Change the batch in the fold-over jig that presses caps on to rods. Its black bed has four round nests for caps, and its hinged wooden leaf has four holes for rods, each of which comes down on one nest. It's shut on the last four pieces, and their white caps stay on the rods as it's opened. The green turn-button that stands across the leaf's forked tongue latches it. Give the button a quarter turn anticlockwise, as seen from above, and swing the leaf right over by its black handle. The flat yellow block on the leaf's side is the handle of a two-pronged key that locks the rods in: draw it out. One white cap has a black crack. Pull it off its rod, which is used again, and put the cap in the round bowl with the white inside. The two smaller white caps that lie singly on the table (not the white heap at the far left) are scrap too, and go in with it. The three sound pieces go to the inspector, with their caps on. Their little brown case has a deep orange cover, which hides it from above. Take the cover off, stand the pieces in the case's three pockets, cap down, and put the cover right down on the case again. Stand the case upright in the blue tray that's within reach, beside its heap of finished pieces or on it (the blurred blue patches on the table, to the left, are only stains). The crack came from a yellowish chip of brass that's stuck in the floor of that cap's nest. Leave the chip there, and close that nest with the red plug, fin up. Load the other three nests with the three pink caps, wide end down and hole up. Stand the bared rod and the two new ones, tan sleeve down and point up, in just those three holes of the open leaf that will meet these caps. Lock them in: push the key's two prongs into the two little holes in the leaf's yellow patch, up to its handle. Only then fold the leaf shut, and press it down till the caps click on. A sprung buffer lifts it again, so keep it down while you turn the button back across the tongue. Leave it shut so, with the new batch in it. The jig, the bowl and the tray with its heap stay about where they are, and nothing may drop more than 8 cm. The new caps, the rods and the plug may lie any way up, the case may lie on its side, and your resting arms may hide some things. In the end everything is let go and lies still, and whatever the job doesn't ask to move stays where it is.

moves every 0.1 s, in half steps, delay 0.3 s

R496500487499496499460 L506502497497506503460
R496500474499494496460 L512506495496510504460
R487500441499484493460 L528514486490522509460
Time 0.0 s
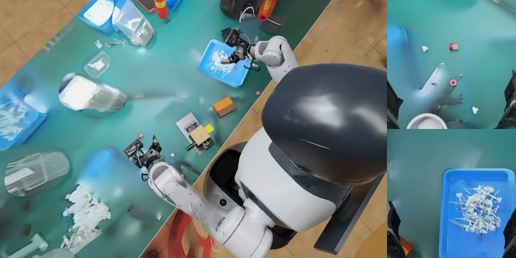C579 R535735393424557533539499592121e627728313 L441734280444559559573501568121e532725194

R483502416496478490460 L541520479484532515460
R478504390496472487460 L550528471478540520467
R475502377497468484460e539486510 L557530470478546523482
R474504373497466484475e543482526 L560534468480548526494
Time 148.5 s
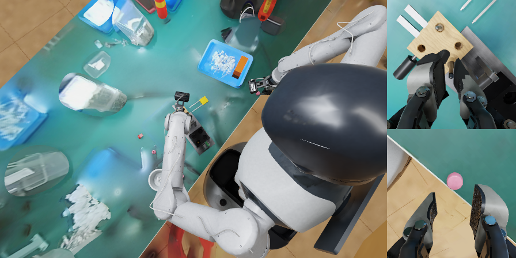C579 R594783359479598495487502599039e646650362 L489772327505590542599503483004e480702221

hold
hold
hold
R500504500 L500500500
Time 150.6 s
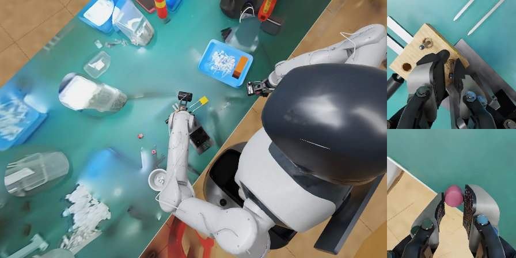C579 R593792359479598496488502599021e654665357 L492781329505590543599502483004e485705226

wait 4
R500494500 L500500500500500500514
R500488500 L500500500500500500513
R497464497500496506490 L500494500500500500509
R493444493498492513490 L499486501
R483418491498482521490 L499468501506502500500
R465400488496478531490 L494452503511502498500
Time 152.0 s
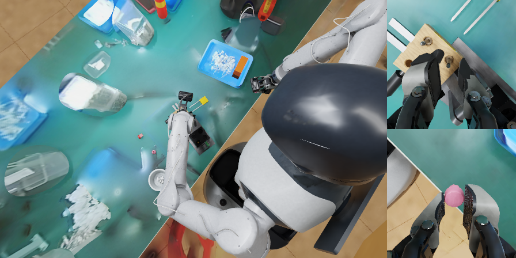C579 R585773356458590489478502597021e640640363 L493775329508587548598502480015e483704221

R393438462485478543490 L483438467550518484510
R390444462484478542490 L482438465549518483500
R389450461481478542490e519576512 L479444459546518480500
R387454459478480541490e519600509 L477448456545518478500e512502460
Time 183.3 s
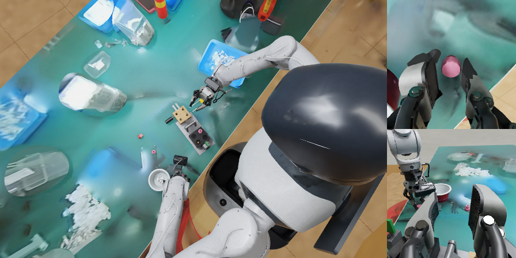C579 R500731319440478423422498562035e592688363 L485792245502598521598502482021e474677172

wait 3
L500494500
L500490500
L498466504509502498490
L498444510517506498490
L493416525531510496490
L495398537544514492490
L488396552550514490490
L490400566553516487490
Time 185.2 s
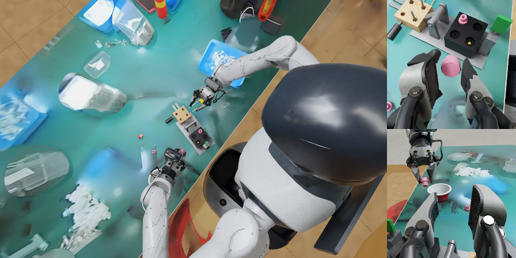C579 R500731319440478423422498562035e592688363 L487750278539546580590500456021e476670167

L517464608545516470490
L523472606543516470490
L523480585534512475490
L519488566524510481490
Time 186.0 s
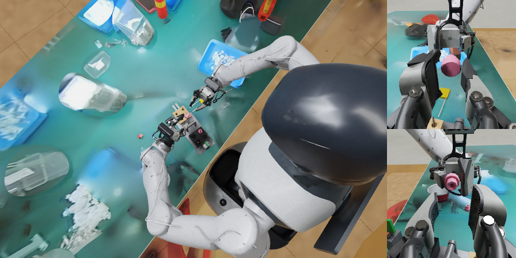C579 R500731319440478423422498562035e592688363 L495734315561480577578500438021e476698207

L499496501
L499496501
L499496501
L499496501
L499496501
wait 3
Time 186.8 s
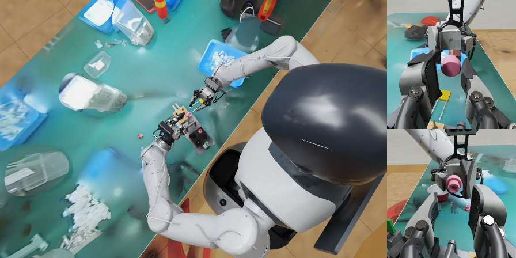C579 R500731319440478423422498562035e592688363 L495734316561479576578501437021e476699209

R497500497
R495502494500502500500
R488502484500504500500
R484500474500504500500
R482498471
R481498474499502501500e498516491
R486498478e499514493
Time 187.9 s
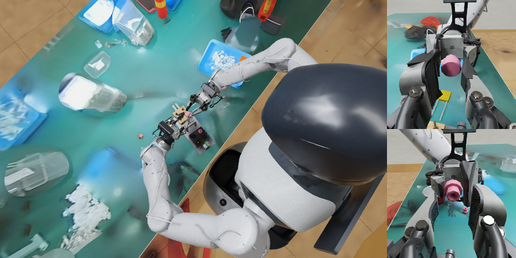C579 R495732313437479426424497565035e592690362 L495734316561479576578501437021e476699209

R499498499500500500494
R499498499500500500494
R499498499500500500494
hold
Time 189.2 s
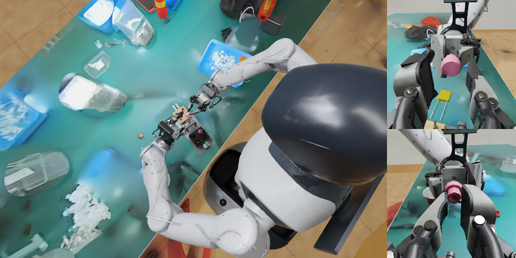C579 R494732312437479426424497565014e591690362 L494734316561479576578501437034e476699209

hold
R503500503 L495502494
R504502504 L491502490
R509502510 L474506475494496505500
R513504515503500497490 L464510463487492509500
R525510515512498489490 L443516449477482516500
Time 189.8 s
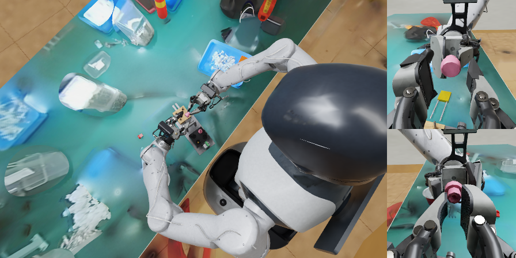C579 R495732312437478426424497565014e592690362 L494734316561479576578501437035e476698208

R533512510519496483490 L432522440469476523500
R538518498531496475490 L425530435462474524500
R542524484538494468490 L425536438458472525500
R540524469541492468490 L426542443456472523500
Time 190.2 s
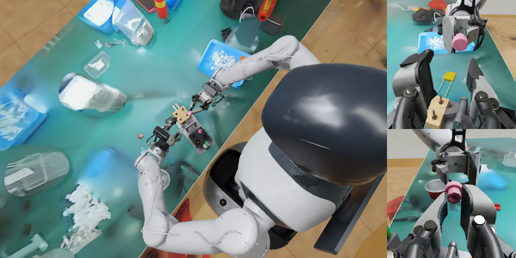C579 R498734314437486424423497564014e595687364 L485737308555495583583501445035e473693197

R536528462543492467490e538456515 L428544444457472521500
R530530456544492465490e522466510 L432550449454472518500
R525530456544492468490 L433556450452472516500
R521532454544492471490 L440562455453472513500
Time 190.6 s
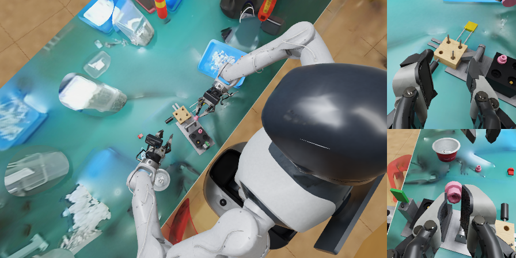C579 R506742309442524423420498560014e603676370 L469748296535531588593501463035e472682180

R522540453545490470490 L443568458453472510500
R522544453547488468490 L455574465453474505500
R516546455545488470490 L465578473455474503500
R513552461545488470490e404508468 L475576482459476502500
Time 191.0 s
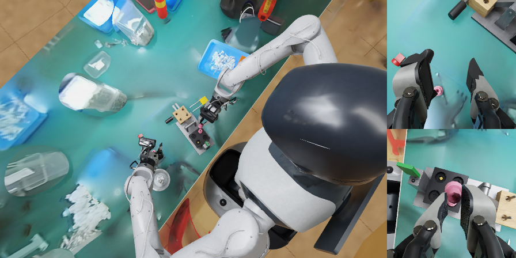C579 R511752302455562436417499556014e600670370 L454761285511564576599502484035e472676176

R513558467548488470490e396518457 L482576486460478501500
R506554471539490475490 L489556494472484499500
R505552476532490479490 L496536498482490498500e503528530
R505542487520494487490 L494518497492494500500e504518513
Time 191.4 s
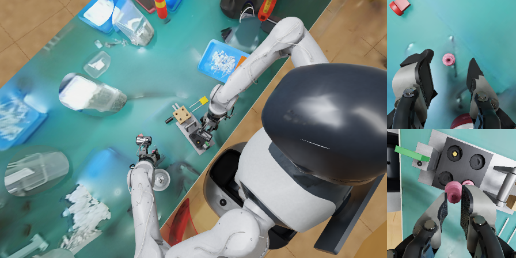C579 R515765296477589461414500551014e584668366 L447778278497586551600503502035e470679182

R506530492510496493490 L500506500
R503516500 L499502499
R501506501 L499502496
L499502496
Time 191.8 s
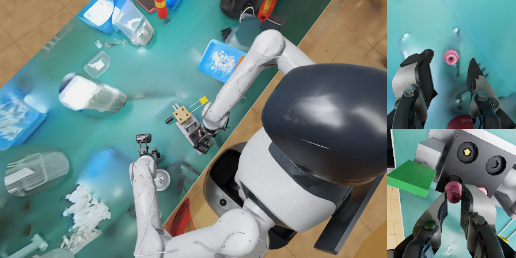C579 R517774293490597479412502547014e569671358 L446784278494591541600502508035e470684188

L499502496
L500502497
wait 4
R500502500500500503490 L501506501
R500502500498500504490 L500512503
R503504497496500504490 L501524504
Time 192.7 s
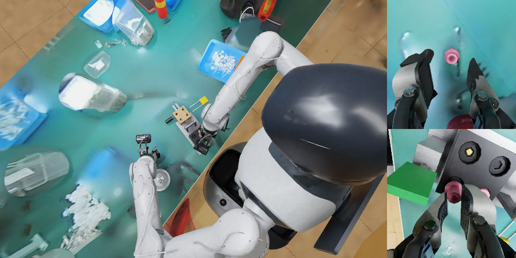C579 R517775293491598480412502547014e568671357 L446784278494591541600502509035e470684188

R503508497497500506490 L503532503
R503512497 L506534500
R503514494 L503530500
R499512496 L501520499
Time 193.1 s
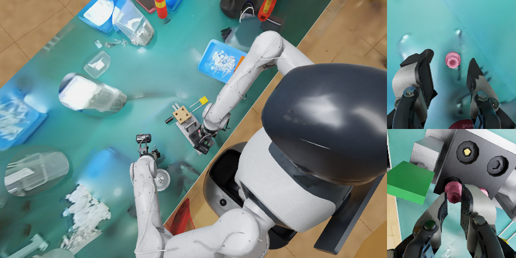C579 R516776294488597480412499547014e569672358 L445787279494591541600502509035e470685189

R497510497 L501512499
R499506499 L501506499499502501472
L501504499499502499472
L501502501499500499484
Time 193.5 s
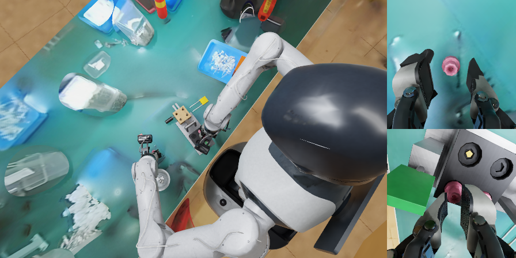C579 R517778293487597479412499547014e569673357 L446792279494591541600502509035e471687191

L500502500500500500494
L500502500500500500494
L501502499499500501494
hold
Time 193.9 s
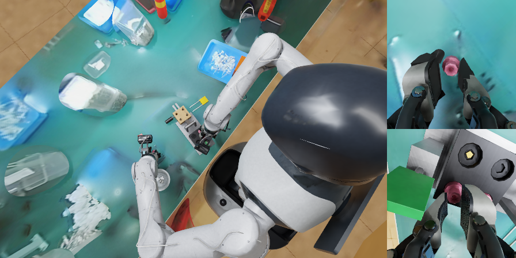C579 R517779293488597479412499547014e569674357 L446792278495591541600502509014e471688192

hold
hold
hold
R500500500500500500514 L501496499
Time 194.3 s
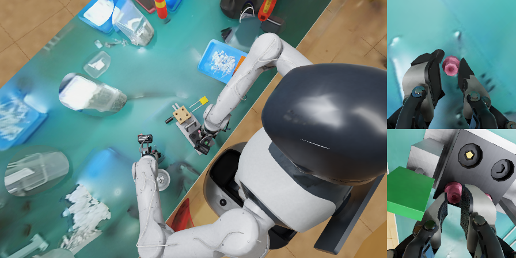C579 R517779293488597479412499547014e569674357 L446792279494591541600503509014e471688192

R500500500500500500512 L500490500
R501494501500500500508 L510468505500502500490
R500488503 L515446511503504500490
R499476520499504501500 L541432525503508500490
R500468538496508501500 L561428531501510501490
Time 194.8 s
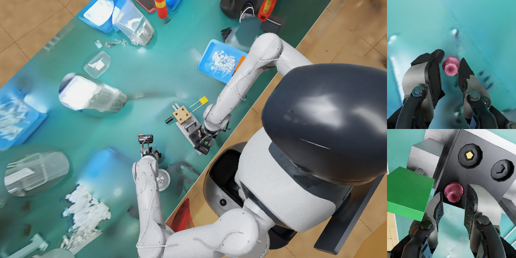C579 R517779293487597479412499547024e569673357 L447791278494592539600502508014e471687191

R499472576494516503500 L591436544503516500490
R498478605491522505500 L604446546503516500490
R500494625491528505529 L614460548503516500490
R502510633491528505529e589510533 L619470548503516500490e509530524
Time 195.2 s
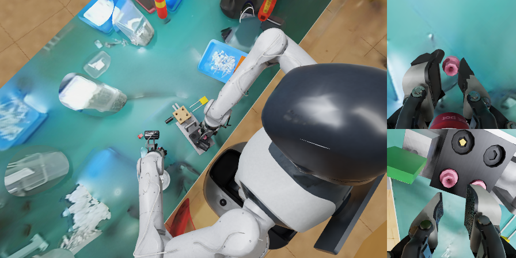C579 R517775298486596477413499550024e574671361 L457779282497592540600502503014e470684188

R502524636491528505518e582522522 L621482547501518499490e511540533
R503530632491530505500 L622490548503516497490
R504542621493528507500 L601504540501514499490
R503552611493526507500 L588516528500512497490
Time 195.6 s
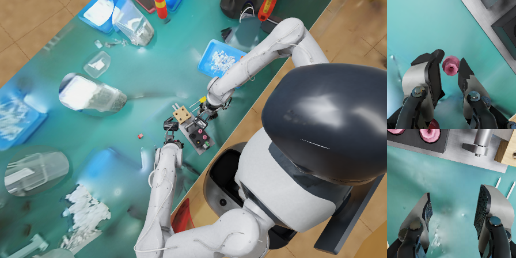C579 R516774321478594473422500563051e589670368 L480772291500592540600503492014e470686192

R506554581494522503500 L550520514499506499490
R504548555496516501500 L522518504
R502526523499508501500e507524496 L503510500
R501510507e509514498 L503504500
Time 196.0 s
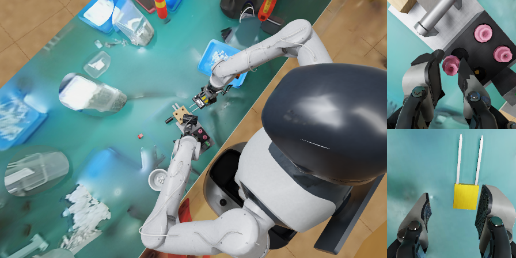C579 R515782344468591472435501576053e597674369 L499774298505591541599502483014e472693199

hold
hold
hold
hold
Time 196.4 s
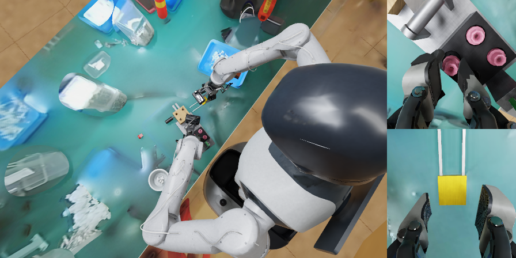C579 R515787348466590473439501580053e598678368 L501775298505592540598502483014e473694201

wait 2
R500504500 L500502500
R500508500 L500506497499500499490
R500518500 L500512497
R499524499 L501516499500502497490
R500530497 L503516500
R503534497 L499514501499500499490
R503528497 L501508501
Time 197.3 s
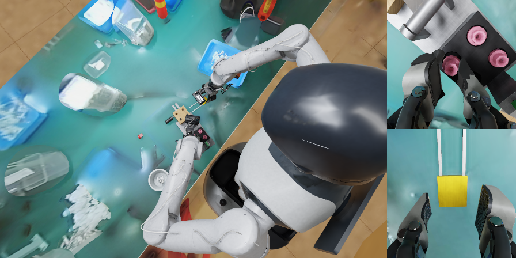C579 R515789349466590473440501580053e598679368 L501777298506592540598501482014e473694201

R503520497
R500510500
R500504500
R500502500499500499474
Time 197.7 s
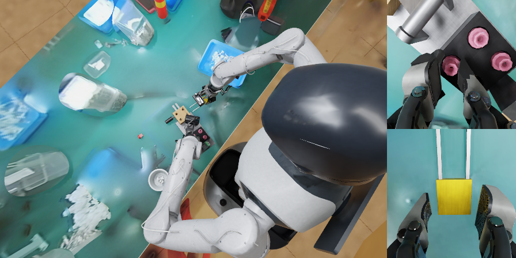C579 R515794348466590473440501580053e596682367 L501779298507592540598501482014e474695201

R500504500499500499474
R503504497499500499484
R503504497500500500488
R503504497500500500488
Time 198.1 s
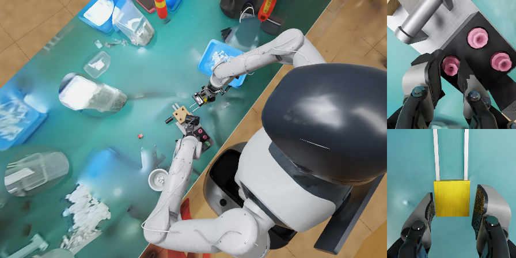C579 R515795348466590473440501580042e595682366 L501779298507592540598501482014e474695201

R503504497500498500488
R504504496
R506504497
R504504499
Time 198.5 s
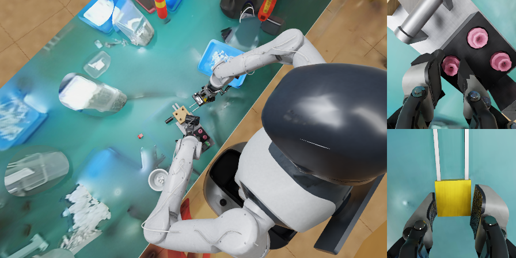C579 R515795348466590473440501580039e595683366 L501779298507592540598501482014e474695201

R503504497
R504504496
R506504497
R504504499
R503504497
R504504496
R506504497
R504504499
R503504497
R504504496
R506504497
R504504499
R503504497
R504504496
R506504497
R504504499
R504504496
R504504496
R504504499
R504504499
R506504497
R506504497
R504504499 L500500500500500500514
R504504499 L501502499500500500512
R504504496 L499496499500500500508
R504504496 L497488500
R504504499 L479474500494504503500
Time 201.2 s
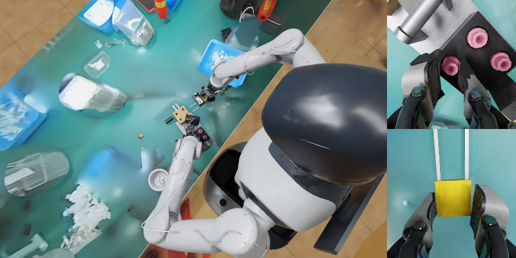C579 R515795348466590473439501580039e595683366 L501779298507592539598500482020e474695201

R504504499 L457462504490508507500
R506504497 L417462510484512515500
R506504497 L393468508479518519500
R504504499 L369478511476522524514
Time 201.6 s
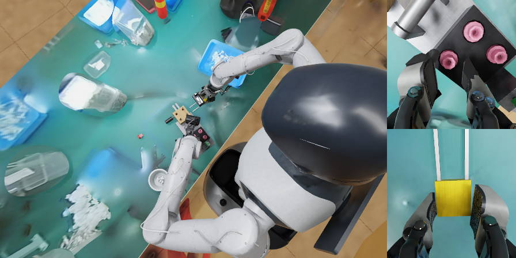C579 R515795348466590473439501580039e595683366 L500777296508593535598499479024e473693202

R504504499 L359490509473522527514
R504504496 L361500507475522528508
R503504497 L365504506477524529500
R504504499 L368510503479524530500
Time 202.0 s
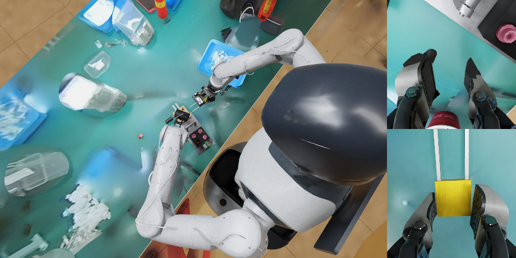C579 R515795348466590473439501580039e595683366 L479773296500598518593507463033e469687211

R506504497 L368514503480524532500
R504504499 L375524505481526533500
R504504499 L377530504483526535500e523510555
R504504496 L397536502484524530500e527516548
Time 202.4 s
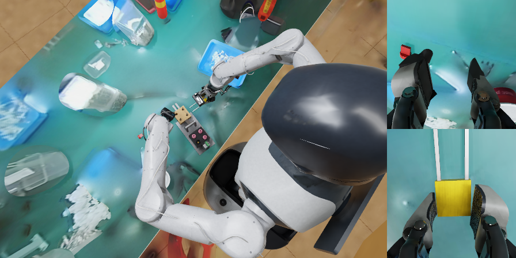C579 R515795348466590473439501580039e595683366 L452775297482598503581517444037e469683223

R504504499 L415542499489520526500
R504504499 L452534498494514517500
R504504499 L478520493495506510500
R504504499 L492508500
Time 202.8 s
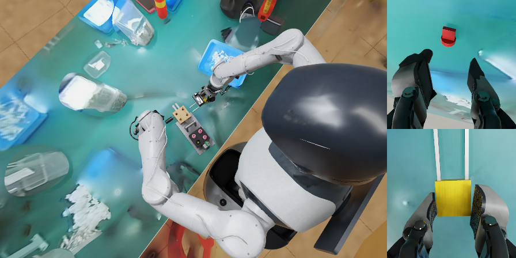C579 R515795348466590473439501580039e595683366 L428781298460591498563527427037e473684233

R506504497
R504504499
R503504497
R503504497
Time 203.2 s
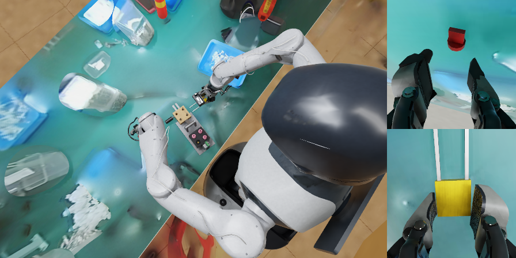C579 R515795348466590473439501580039e595683366 L423785297454589498558528424037e476686237

R503504497
R503504497
R504504499
R504504499 L500504500500500500495
R503504497 L501510499500500500495
R503504497 L503518497
R503504497 L504526499
R504504499 L503528500
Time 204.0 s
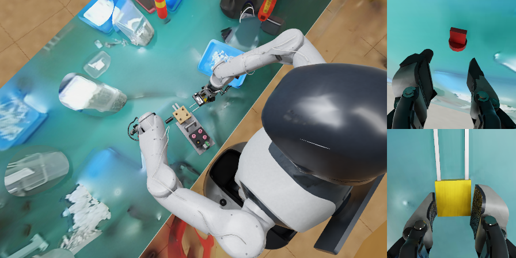C579 R515795348466590473439501580039e595683366 L423785298454589498558528424035e476686238

R504504499 L501528499
R503504497 L499522499
R503504497 L497518497
R504504499 L496510498
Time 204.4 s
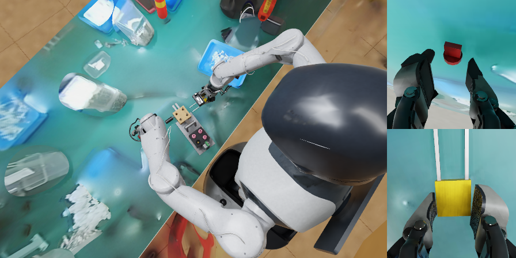C579 R515795348466590473439501580039e595683366 L424790298454589498558528424033e479689240

R504504499 L496508498
R503504497 L497504500
R503504497
R504504499 L501502499499502499478
